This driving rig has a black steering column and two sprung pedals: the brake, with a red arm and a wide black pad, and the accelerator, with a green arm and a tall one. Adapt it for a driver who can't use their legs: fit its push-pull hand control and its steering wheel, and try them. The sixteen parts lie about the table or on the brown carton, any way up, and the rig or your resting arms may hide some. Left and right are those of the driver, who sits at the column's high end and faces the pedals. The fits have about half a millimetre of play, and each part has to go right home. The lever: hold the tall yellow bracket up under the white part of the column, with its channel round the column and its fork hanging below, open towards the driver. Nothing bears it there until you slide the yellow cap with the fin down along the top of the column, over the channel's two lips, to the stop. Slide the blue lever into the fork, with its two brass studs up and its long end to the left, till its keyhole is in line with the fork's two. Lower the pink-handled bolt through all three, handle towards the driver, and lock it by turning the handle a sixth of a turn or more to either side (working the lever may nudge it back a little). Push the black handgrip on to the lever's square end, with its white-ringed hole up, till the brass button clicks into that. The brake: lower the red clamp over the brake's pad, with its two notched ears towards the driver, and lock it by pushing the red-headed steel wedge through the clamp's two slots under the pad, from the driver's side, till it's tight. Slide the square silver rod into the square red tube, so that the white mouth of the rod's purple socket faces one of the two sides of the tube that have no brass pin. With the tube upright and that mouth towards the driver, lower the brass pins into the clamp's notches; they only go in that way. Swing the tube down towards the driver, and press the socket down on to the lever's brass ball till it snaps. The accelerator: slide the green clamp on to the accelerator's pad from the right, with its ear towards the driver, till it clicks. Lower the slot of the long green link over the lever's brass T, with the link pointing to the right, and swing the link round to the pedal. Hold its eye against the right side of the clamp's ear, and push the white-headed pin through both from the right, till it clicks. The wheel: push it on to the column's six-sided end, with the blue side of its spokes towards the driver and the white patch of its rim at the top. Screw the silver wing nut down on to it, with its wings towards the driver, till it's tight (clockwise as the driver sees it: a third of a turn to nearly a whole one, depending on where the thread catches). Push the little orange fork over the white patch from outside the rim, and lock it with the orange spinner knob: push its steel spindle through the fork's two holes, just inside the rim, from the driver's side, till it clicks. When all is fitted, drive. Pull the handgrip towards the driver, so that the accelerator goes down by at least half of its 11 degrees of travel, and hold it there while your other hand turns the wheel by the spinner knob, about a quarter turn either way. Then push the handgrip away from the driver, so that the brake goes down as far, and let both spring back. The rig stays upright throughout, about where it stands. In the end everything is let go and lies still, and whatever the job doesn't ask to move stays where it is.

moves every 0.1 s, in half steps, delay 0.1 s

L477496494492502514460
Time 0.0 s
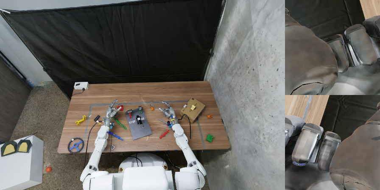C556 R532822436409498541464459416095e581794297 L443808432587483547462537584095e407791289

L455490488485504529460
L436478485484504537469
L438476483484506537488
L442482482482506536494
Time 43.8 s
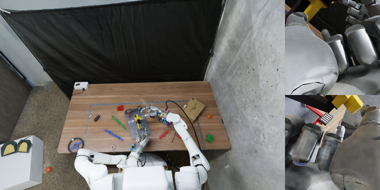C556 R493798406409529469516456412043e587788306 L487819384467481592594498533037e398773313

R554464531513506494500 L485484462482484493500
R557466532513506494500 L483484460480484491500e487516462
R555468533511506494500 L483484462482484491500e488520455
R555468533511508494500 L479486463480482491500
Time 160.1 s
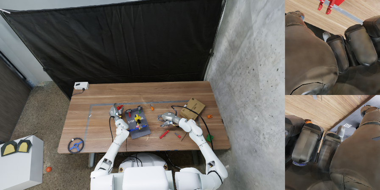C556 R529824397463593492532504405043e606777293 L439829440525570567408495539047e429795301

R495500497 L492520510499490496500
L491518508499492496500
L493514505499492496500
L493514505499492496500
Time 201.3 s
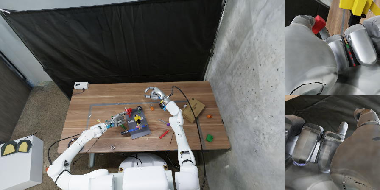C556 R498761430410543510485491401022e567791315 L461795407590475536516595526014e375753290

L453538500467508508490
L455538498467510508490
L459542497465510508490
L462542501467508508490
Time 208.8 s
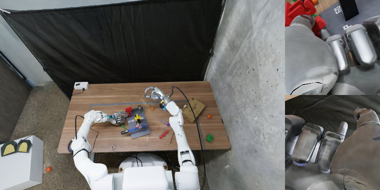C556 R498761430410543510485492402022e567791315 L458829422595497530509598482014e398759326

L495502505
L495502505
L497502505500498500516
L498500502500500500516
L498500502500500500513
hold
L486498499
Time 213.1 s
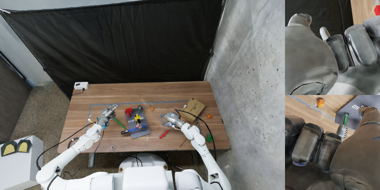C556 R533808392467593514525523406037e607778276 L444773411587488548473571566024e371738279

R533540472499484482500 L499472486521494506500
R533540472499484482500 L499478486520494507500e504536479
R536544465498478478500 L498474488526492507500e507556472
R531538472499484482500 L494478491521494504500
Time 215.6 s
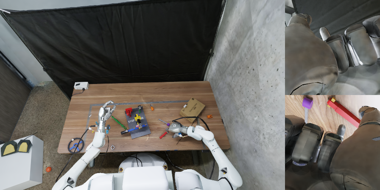C556 R551831374499600502565502424037e616763281 L441757403582474551451512586024e381769268

R464528517
R464524517
R465530521
R462530517
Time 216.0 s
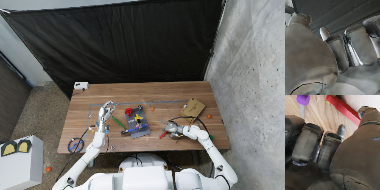C556 R544837378499600502565502424036e613768285 L441757403582474551450512586024e381769268

R474526513
R486526511
R489526506
R489522504
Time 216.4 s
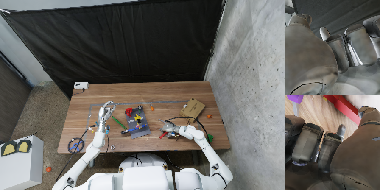C556 R540843380499600502565502424036e610773288 L441757403582474551450512586024e381769268

R491514504
R494512503
R498514502
R498516500
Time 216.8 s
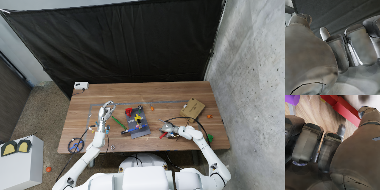C556 R539846381499600502565502424036e609774289 L441757403582474551450512586024e381769268

R498516500
R498512500
R498506500
R498504498
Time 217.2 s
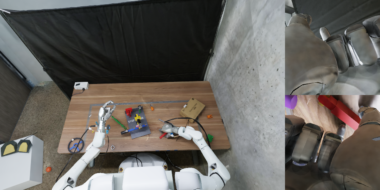C556 R539848381499600502565502424036e608775289 L441757403582474551450512586024e381769268

R498504498
R498504498
R498504498
R498504498
R498504498
R498504498
R498504498498500500465
R498504498498500500465
R500502500500500500491
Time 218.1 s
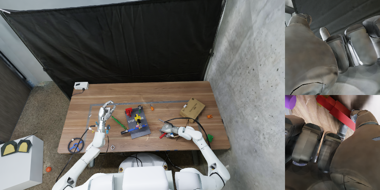C556 R539848381499600502565502424012e608775289 L441757403582474551450512586024e381769268

R500502500500500500491
R500502500500500500491
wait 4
R500480500 L530502497498500498508
R500458500 L560506495498500498508
R498446502 L575504490498502498500
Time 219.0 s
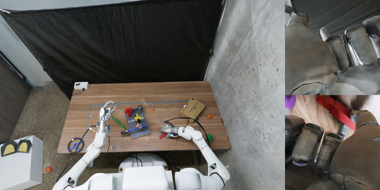C556 R538847380499600501565501424012e608775289 L444757403582475552450513585029e382771269

R488440510506504509491 L574502491497500496500
R476438513511510516491 L577502490
R474440513511510518491 L575502490497500496500
R469446510512510520491 L574502491
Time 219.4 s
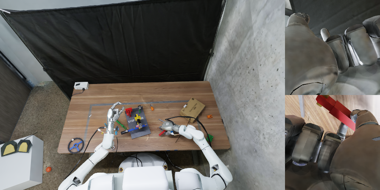C556 R536836382493600506562509422012e610774286 L458759402581475553449514585030e387777271

R466448514512514522491 L577500490498500498500
R468454512512512520491 L575502490497500496500
R466448512514514522491 L546498494
R462440517517516525491 L518498497
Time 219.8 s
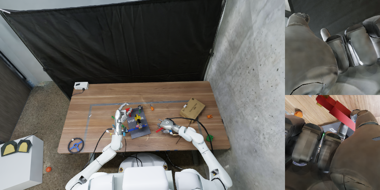C556 R530827385480597515553524418012e608776280 L471760400580475554448516584030e393784273

R469454510512510520491
R469456510512510520491 Le509508492
R464446517515516524491 Le511510492
R469454510512512520491
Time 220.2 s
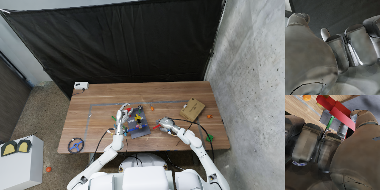C556 R523817388468591527540539417012e605781275 L472760400580474554449517584030e395785274

R469454510512510520491
R465444519515514524491
R468454512512510520491
R467454508512510520491
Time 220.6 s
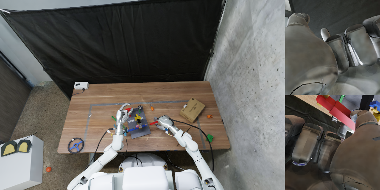C556 R517808391458583538526551418012e599786270 L472760400580474554449517584030e395786273

R464446515515516524491
R467454508510510521491
R465454508510510523491
R464444517515514526491
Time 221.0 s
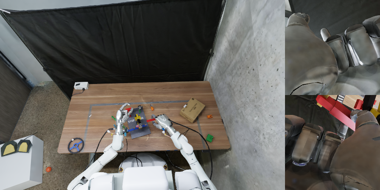C556 R512800394451573548512560421012e591791267 L472760400580474554449517584030e395786273

R467452510512510520491
R465452510512510520491
R465442519516514523491
R465452510512510520491
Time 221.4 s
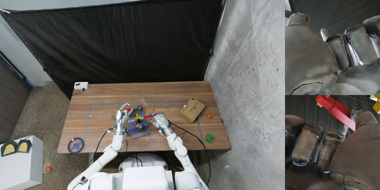C556 R506791397447561559496568426012e583796265 L472760400580474554449517584030e395786273

R468454512510510521491
R465444519515514526491
R468452512512510520491
R466456512512510520491
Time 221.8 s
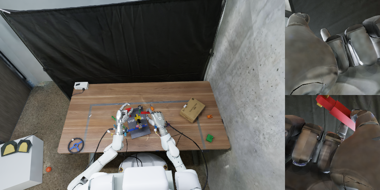C556 R499782400444547568480572434012e571800265 L472760400580474554449517584030e395786273

R467444518515516524491 Le507506495
R468454512512510520491 Le507506495
R468456512512510520491
R472456515512512520491
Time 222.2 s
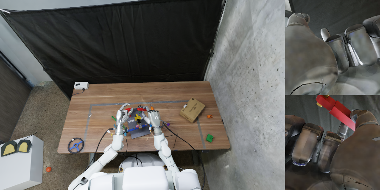C556 R493774403445533576464573442012e560802267 L472760400580474554449517584031e396786272

R468456512510510521491
R481472508506506511491
R487478508506504509491
R490476510506506511491
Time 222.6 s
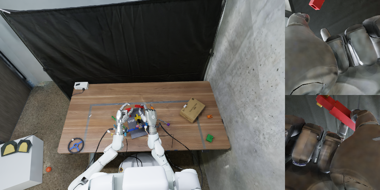C556 R488767405447523581454572449012e551803270 L472760400580474554449517584031e396786272

R487474508506506511491
R489478506505504507491
R493482505505504505491
R495484505505504507491
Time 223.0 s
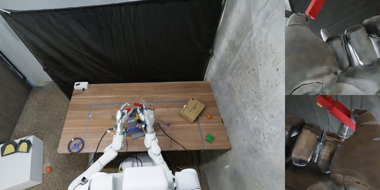C556 R486764406448517584448571453012e546802272 L472760400580474554449517584031e396786272

R493484505503504508491
R493484505503504506491
R494484503503504506491
R498490502
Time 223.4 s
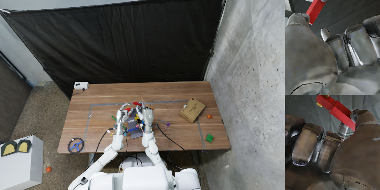C556 R484761407450513585444570456012e543802273 L472760400580474554449517584031e396786272

R502494502e505502507
R504496501e509502506
R504494501
R504494499
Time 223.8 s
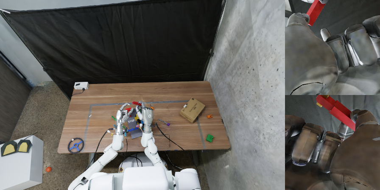C556 R484761407450513586443570456012e543802274 L472760400580474554449517584031e396786272

R504496501
R504498501
hold
hold
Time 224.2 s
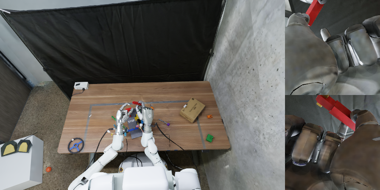C556 R484761407450512586443570457012e543802274 L472760400580474554449517584031e397787272

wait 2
L514498512
L526496520500500502500
L528494521
L522492518
L519494515
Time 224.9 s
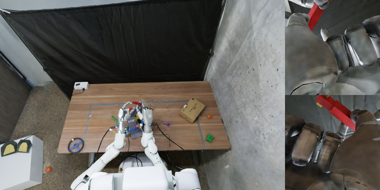C556 R484761407450512586443570457012e543802274 L476759403580475554449516584031e399789276

L516496511
L514498510
L512498510
L514498510
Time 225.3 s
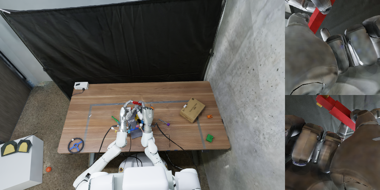C556 R484761407450512586443570457012e543802274 L479758405580475554449516584031e401790279

L514498510
L509498506
L503500504
hold
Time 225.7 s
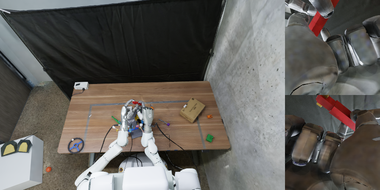C556 R484761407450512586443570457012e543802274 L481757406580475554449516584031e403791280

hold
hold
L500502500500500500468
L500502500502500500468
L500500500502500500490
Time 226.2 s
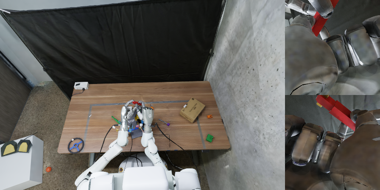C556 R484761407450512586443570457012e543802274 L481757406580475554449516584013e403791280

L500502500500500500490
L500500500500500502490
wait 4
R500498500500500500522
R500498500500500500522
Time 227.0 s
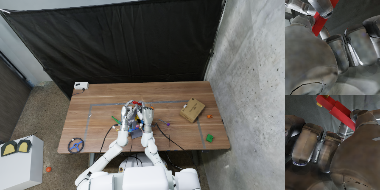C556 R484761407450512586443570457012e543802274 L481757406580475554448515584013e403791281

R500498500500500500515
hold
R504502491
R509500482
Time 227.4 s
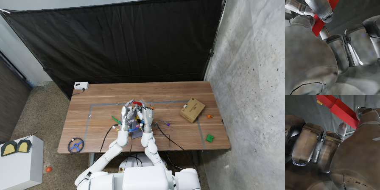C556 R485760407450512586443570457028e543802274 L481757406581475554448515584013e403791281

R514500475
R515500473
R512502477
R509502482
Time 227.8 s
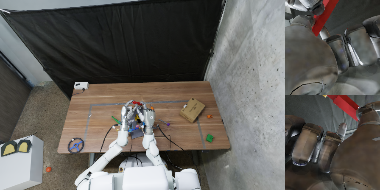C556 R487759403450512586442570457028e545802270 L481757406581475554448515584013e403791281

R507502482
R507500482
R505502485
R505502485
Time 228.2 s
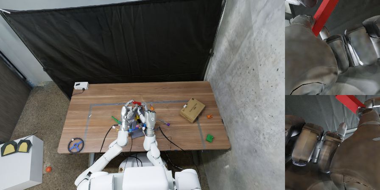C556 R489759400451512586442570457028e547802267 L481757406581475554448515584013e403791281

R505502485
R504502489
R501502494
hold
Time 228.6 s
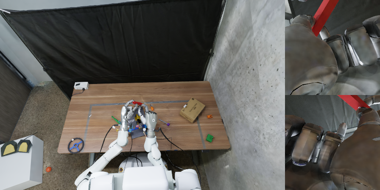C556 R490759398451512586442570457028e548802265 L481757406581475554448515584013e403791281

hold
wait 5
R516524501492500499500
R535550500483502497500
R545560500479502498500
